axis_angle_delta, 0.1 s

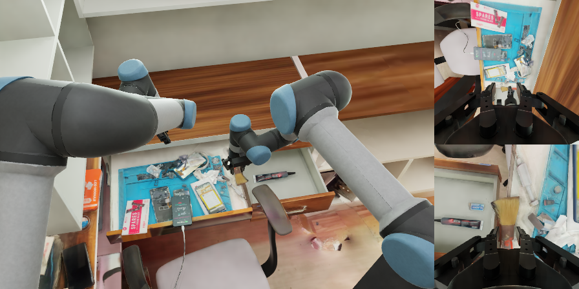R 674 -202 198, 0 0 -100, 11 99 0, 34. L 684 75 532, -3 -21 -98, 99 -14 0, 42. Camera -119 229 1431, 59 -25 -77, -39 -92 0

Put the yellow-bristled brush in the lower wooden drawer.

right position: 0.0 0.0 0.0; rotation: 0.59 -0.20 -0.78 0.1; gripper: 0.0
left position: 0.0 0.0 0.0; rotation: -0.05 0.86 0.50 0.1; gripper: 4.2
